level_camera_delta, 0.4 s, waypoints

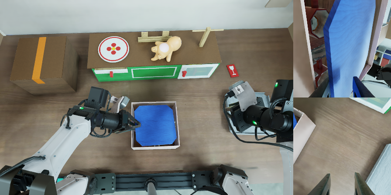R 277 561 169, -25 86 44, 88 0 48, 23. L -40 673 137, 80 60 -3, 60 -79 6, 23. Camera 791, 0 94 35, 100 0 0

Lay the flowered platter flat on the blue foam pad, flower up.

R500500500500500500501 L471456532518494529501
